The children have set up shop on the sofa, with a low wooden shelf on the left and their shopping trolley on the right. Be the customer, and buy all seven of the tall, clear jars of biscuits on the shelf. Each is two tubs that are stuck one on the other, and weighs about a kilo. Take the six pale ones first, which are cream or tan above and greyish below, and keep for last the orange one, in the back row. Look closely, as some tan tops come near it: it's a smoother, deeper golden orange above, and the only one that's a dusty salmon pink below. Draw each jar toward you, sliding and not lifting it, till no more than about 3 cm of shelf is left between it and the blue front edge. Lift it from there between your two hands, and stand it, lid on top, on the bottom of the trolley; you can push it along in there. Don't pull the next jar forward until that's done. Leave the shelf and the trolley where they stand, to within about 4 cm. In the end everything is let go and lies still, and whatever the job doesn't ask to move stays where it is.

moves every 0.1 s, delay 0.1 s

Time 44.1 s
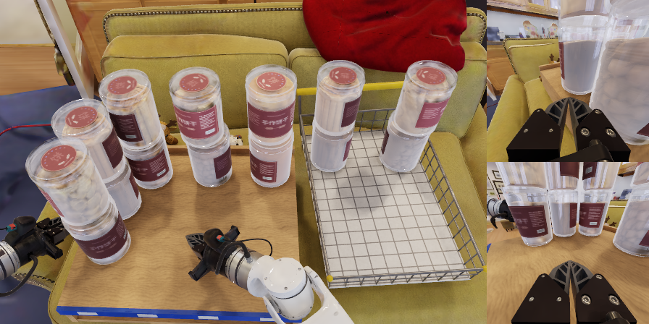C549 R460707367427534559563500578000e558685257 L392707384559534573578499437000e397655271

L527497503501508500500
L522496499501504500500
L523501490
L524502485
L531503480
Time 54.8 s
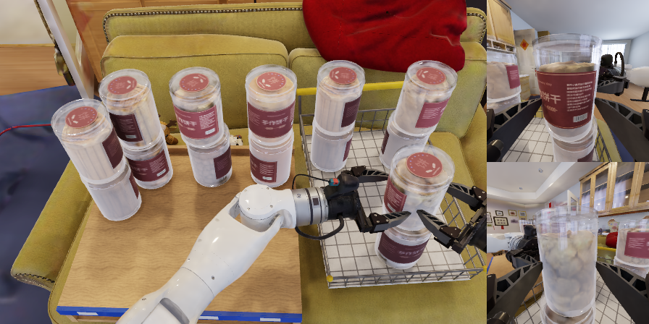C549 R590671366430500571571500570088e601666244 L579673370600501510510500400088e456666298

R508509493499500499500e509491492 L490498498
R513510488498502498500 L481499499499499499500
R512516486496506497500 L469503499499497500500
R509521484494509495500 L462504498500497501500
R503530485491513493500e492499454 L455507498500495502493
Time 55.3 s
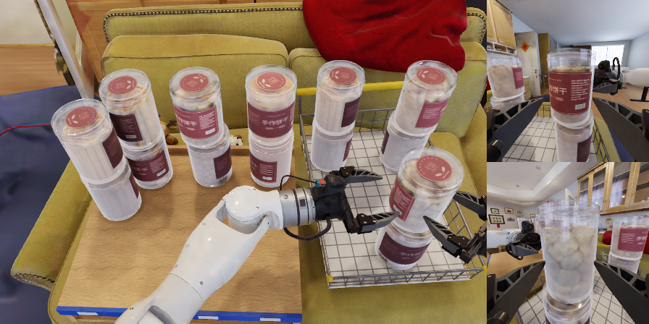C549 R594676361435505576576500565088e601664236 L568673369599501511511500401088e449669294

R499535487490517492500e486500451 L451507498499494502493
R492538487489517493500 L450509497499494501486
R490537488488517493500 L450509498499494501490
R488536491488517494500 L449510498499494502483
R486534492488517495500 L449510499499493503487
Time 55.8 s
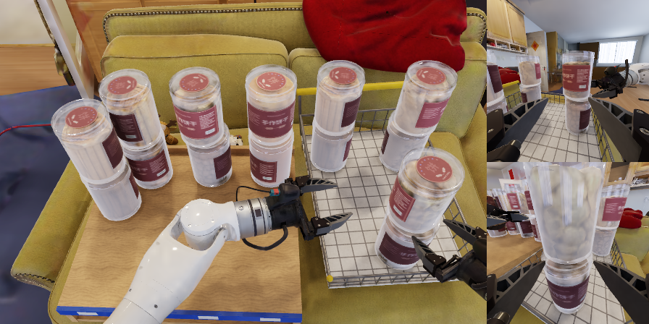C549 R593694357465528589593500537088e592666218 L543676370598504521521500402067e433673284

R484536495487517496500 L449510499499493502481e476506472
R483534498488517497500 L450509498499493502487e479505472
R484530504490515498500 L450510499499493502480
R484526509491513499500 L450510499499493502486
R488518516494509499494 L450510499499493502480
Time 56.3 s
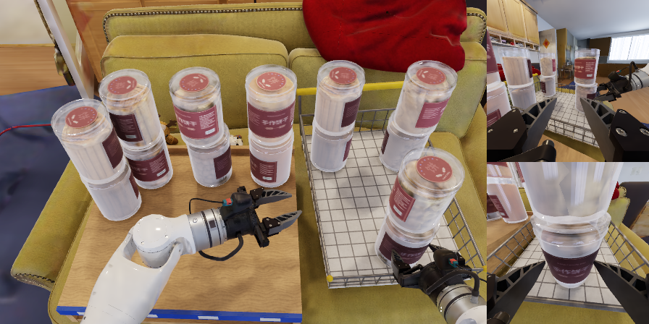C549 R588712357494549587600500507088e581671215 L518680371594508533533500406036e419674272

R489512521497505500494 L449510499499493503486
R495507523499502500495 L449510499499493503480
R495504524 L450510499499493502487
R495502525e497510526 L450510499498493502489e486496477
R496501525e497509527 L450510498498493502495e488495478
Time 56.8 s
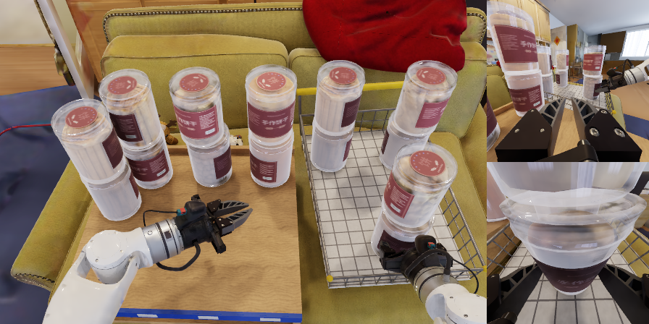C549 R586715368498552586600500502082e578677226 L493684372589512544544500410007e409670261

R497500526 L449509499499493502493
R498499526 L449510498499493502500
R498499526 L449510498498493502500
R499498526 L450510498498494502500
R499498526 L449510498498494502500
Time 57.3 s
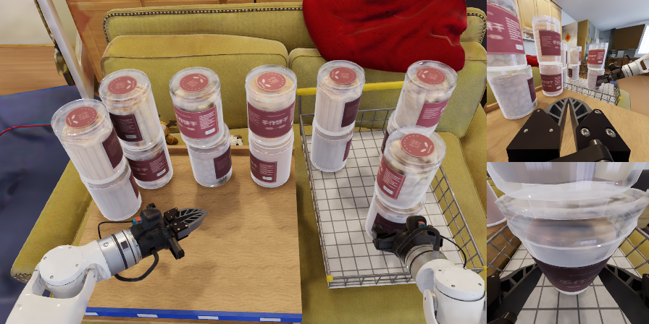C549 R585715380498552586600501502082e578680238 L469688373583515554555500416000e403667253

R500498526 L448510499498493502500
R500498526 L449509499498494502500e495496490
R500499526 L449509499498494502500e497497493
R500499526 L448508501499493502500
R500498526 L449508500499494502500
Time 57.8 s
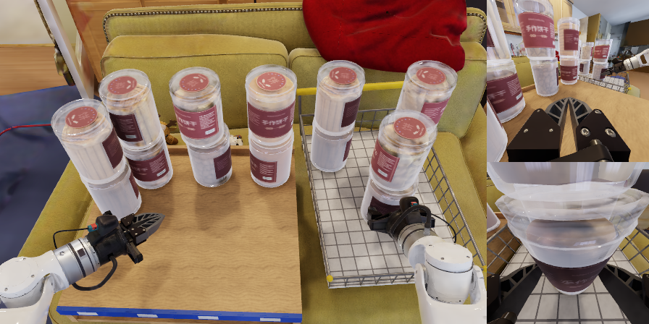C549 R585715392497552586600501502082e578680251 L443691373576519562563500423000e399663250

R500497526 L449508501498494502500
R499498526 L448508503498493501500
R499498526 L449507505498493501500
R498498526 L449506507499493502500
R498498526 L450505510499493502500
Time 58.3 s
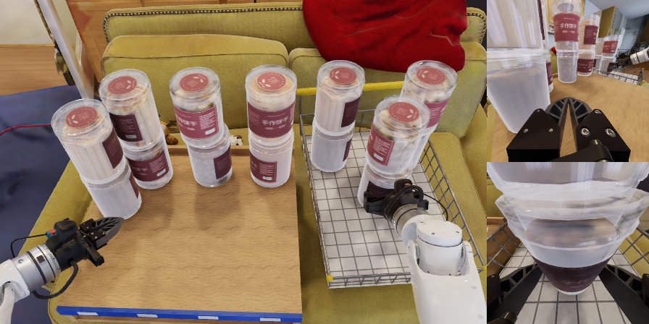C549 R585715405498552586600500502082e577679263 L418696376568523570572499430000e396660252

R498498526 L451506512498493502500
R498498526 L453508517498492502500e501499523
R498498525 L455508521498491502500e503499527
R498498523 L463507529499490501500
R498498522 L469507535498490501500
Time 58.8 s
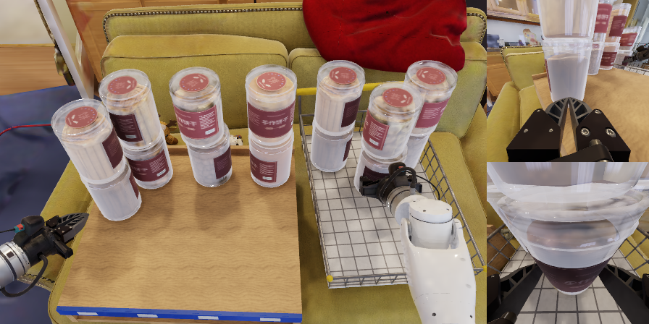C549 R584715417498552586600500502082e576676273 L395701385556529578581500442000e397658263

R499497511 L480508541498490501500
R499495500 L487507544498489501500
R500492487 L497507540498491501500
R502491479 L501506535499493501500
R504495480 L503503524499496500500
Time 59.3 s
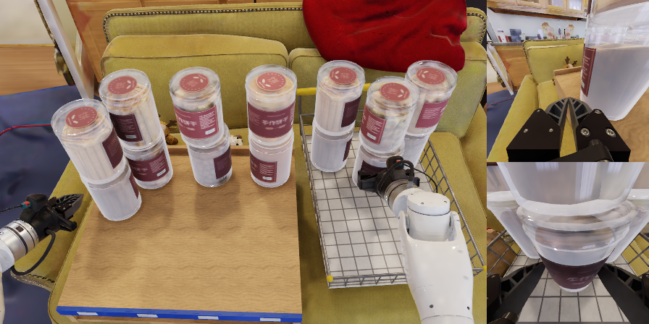C549 R583711415497551586600501503081e576675274 L389706404540534585590500457000e401657277

R504498484 L503501515
R503499492 L501500507
R504501497 L501499503
R503501499
R503501499 Le501503497
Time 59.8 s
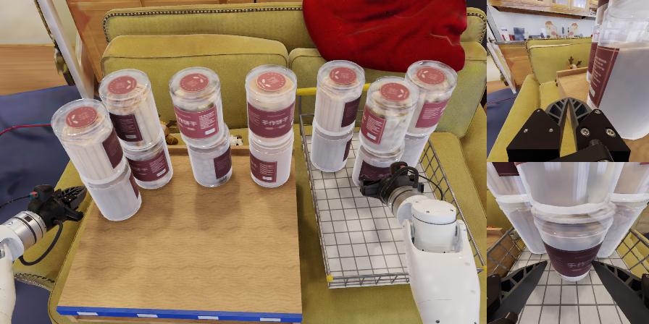C549 R583711412497551586600501503081e577677270 L389706408539534585591499458000e403656282

R503501499 Le501504497
R503501499
R502501499
hold
hold
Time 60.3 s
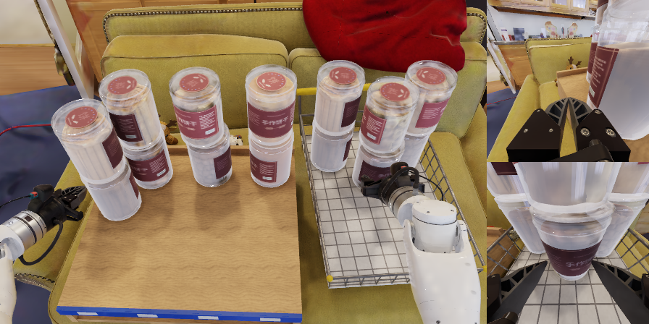C549 R584711411498551586600500503081e577677269 L390706408540534585591500458000e404656282

hold
hold
R494499496500499500500
R488497492500497500500
R473495485501494500492
R460493480502491500492
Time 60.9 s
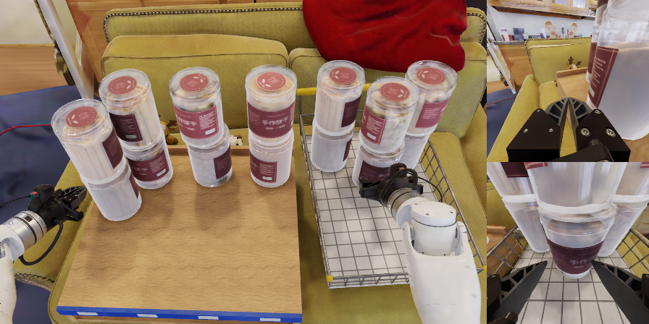C549 R580709409495551586600500506078e577678266 L390706408540534585591500458000e404656282

R444494476502488501480
R437493476502487501484
R431494480503486501474
R429495485503485501481
R428497490503485501472
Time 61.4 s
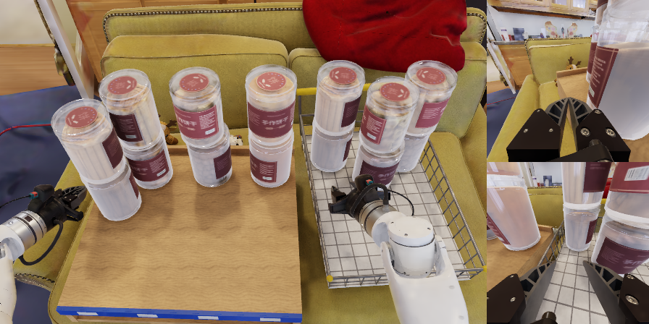C549 R550706399475547585596500528042e575680259 L390706408540534585591500458000e404656282

R428497494503485502481
R427498496503485502477
R428499496503485501486
R428501494502485502489
R428501492502485502500
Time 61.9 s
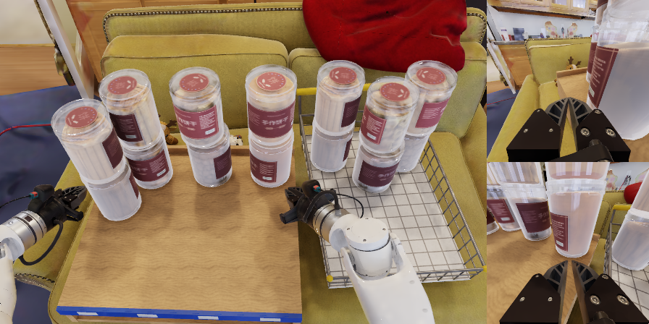C549 R515705397453542578586500551006e570681264 L390706408540534585591500458000e404656282

R429502491503486502495
R429502491503486502500e477500515
R430503491502485502500
R431501492502486502500
R441500494502488502500
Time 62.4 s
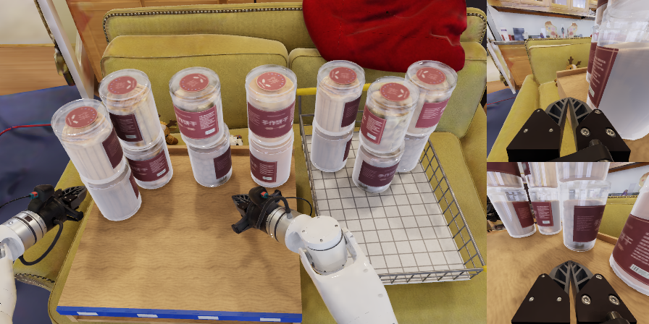C549 R481707394434537566571500570000e562680272 L390706408540534585591500458000e404656282

R449500495501489502500
R467500498501493501500
R478499499501496500500
R489499499
R494498499
